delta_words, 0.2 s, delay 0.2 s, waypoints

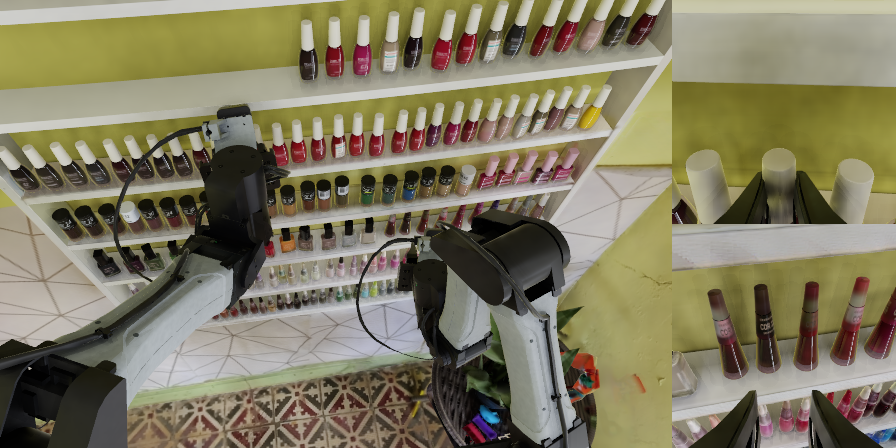R 169 738 456, 2 31 95, 100 0 -3, 27. L -151 461 479, -23 10 97, 97 -1 23, 15. Camera 677, 0 82 57, 100 0 0

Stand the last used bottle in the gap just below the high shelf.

R near 1 tipaway 0 open 1 L down 2 tipnear 1 tipleft 1 open 13
